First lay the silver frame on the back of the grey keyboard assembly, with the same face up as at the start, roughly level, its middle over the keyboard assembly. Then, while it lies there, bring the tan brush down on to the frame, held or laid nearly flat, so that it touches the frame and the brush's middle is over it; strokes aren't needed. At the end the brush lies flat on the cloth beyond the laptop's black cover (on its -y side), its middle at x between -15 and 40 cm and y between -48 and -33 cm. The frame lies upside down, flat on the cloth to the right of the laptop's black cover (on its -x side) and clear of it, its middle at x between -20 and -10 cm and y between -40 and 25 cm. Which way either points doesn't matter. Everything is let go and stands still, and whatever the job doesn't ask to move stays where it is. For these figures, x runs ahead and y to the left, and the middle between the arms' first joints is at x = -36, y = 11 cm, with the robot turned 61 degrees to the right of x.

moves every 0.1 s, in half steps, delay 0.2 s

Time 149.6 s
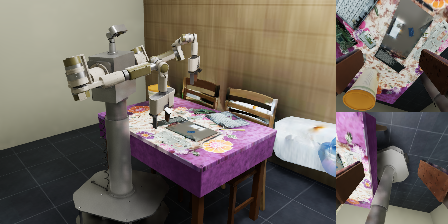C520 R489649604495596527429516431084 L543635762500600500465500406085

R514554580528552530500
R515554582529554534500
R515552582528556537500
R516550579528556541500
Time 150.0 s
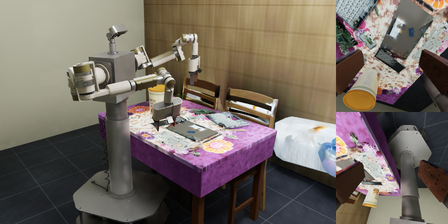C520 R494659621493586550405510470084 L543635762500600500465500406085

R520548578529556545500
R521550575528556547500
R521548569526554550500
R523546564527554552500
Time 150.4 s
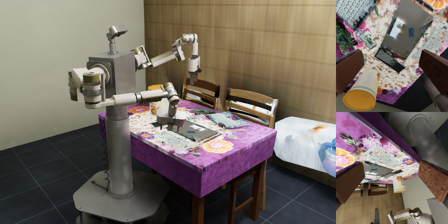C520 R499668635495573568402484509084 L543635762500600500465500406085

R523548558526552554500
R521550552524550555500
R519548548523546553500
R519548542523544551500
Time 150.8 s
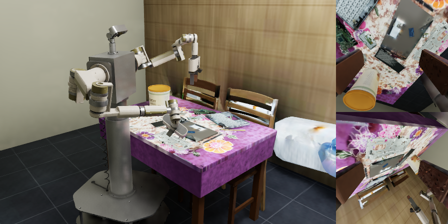C520 R506677648502556583427444540084 L543635762500600500465500406085

R519546536521540548500
R515546529520536544500
R511542526517532541500
R508538523515526537500
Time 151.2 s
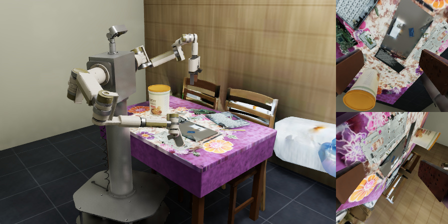C520 R513688656514544589473415546084 L543635762500600500465500406085

R507534519513522531500
R503528514511518526500
R500520513509512518500
R497512510506506511500
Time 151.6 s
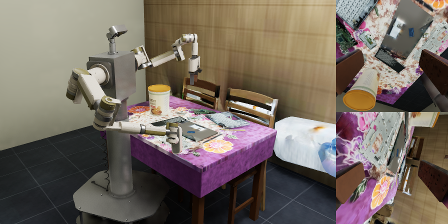C520 R516694658521540589500409540084 L543635762500600500465500406085

R495504508
R494500506
R494500506
R496500506
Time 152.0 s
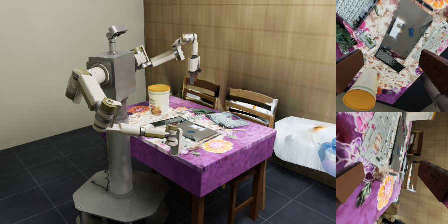C520 R517697659522538590507408537084 L543635762500600500465500406085

R497500503
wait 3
R507502508
R532512531498500501500
R558522562496500501500
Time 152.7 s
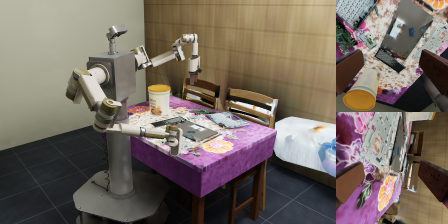C520 R517697660522538590508407537084 L543635762500600500465500406085

R573524591496498501500
R577522613496498501500
R573518620
R558512619497498499500
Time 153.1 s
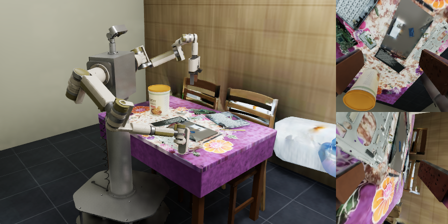C520 R532702676522541589510409540084 L543635762500600500465500406085

R542508598
R522500567498498501500
R506498528
R500500506
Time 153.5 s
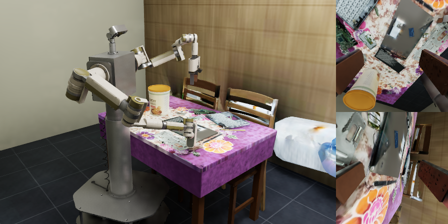C520 R541704697521542588510409541084 L543635762500600500465500406085

hold
hold
hold
hold
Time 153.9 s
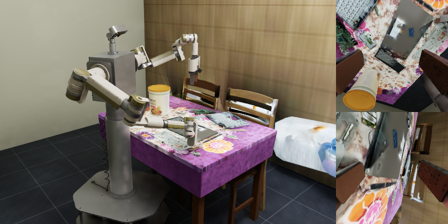C520 R541704697521543588509410542084 L543635762500600500465500406085

R500500500
R499504498
R499504498
R499504498
R497504499
R497504499
hold
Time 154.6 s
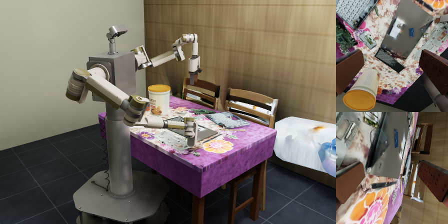C520 R542705697521543588509410542084 L543635762500600500465500406085

hold
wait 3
R497502499
R497504497
hold
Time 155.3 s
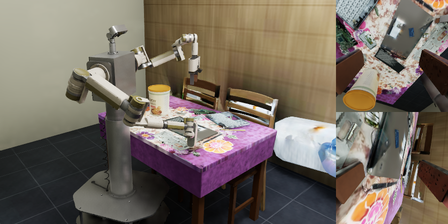C520 R541705696521543588510410542084 L543635762500600500465500406085

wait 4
R498500501
R497502499
R497504497
hold
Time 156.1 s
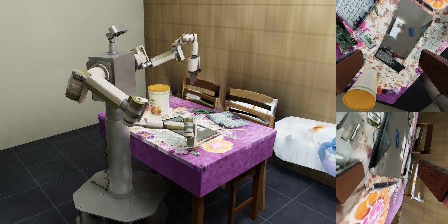C520 R541706696522543588509410542084 L543635762500600500465500406085

hold
hold
hold
hold
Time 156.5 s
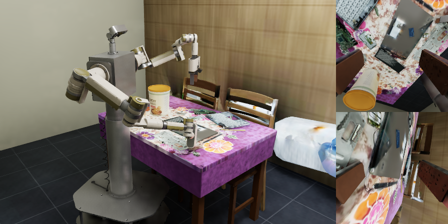C520 R541706696522542588509409541084 L543635762500600500465500406085

R497498491
R495498481
R496498478
R497498480
R497498486
R497498486
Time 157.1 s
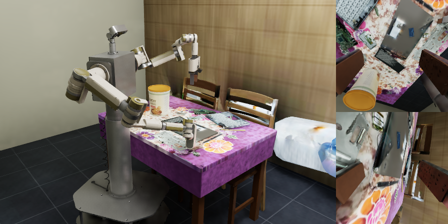C520 R539705693521542588510409541084 L543635762500600500465500406085

R496500484
R497500486
R498500488
R498500488
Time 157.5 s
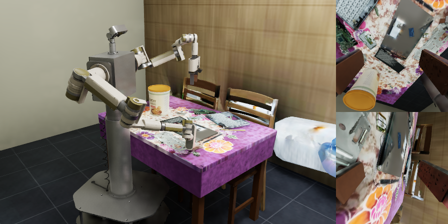C520 R539705690521542588510409541084 L543635762500600500465500406085

R499500492
R499500492
R499500492
R499500492
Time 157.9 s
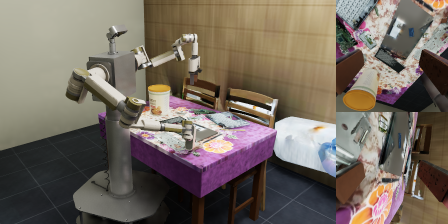C520 R538705688521542588510409541084 L543635762500600500465500406085

R497500492
R497500492
R499500492
R500500494
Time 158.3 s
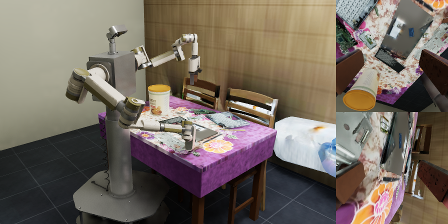C520 R538705686521542588510409541084 L543635762500600500465500406085

R499500496
R498500494
R498500494
R501500496
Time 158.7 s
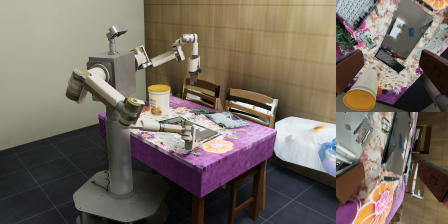C520 R537705685521542588510409541084 L543635762500600500465500406085

R501500496
R498500494
R498500494
R500500494
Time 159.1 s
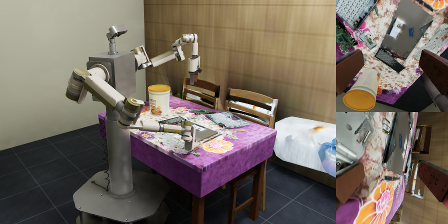C520 R537705684521542588510409541084 L543635762500600500465500406085

R500500494
R501500496
hold
hold
